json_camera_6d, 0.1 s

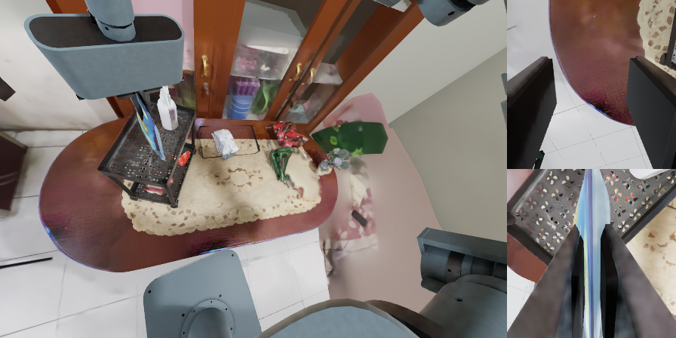R -231 -119 363, -38 29 88, 77 -42 47, 6. L -547 -169 356, -30 41 86, 95 25 21, 42. Base. Head -27 68. Camera 785, 30 -41 -86
{"right": {"position": [-0.231, -0.119, 0.363], "rotation": [-0.510, -0.858, 0.065, 0.773, -0.424, 0.472], "gripper": 0.006}, "left": {"position": [-0.547, -0.169, 0.356], "rotation": [0.129, -0.879, 0.459, 0.946, 0.249, 0.209], "gripper": 0.042}, "base": [0.000, 0.000, 0.000], "head": [-0.479, 1.187]}

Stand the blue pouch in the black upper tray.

{"right": {"position": [-0.263, -0.107, 0.377], "rotation": [-0.530, -0.846, 0.051, 0.757, -0.445, 0.479], "gripper": 0.000}, "left": {"position": [-0.547, -0.168, 0.356], "rotation": [0.130, -0.879, 0.460, 0.946, 0.249, 0.209], "gripper": 0.042}, "base": [0.000, 0.000, 0.001], "head": [-0.479, 1.188]}
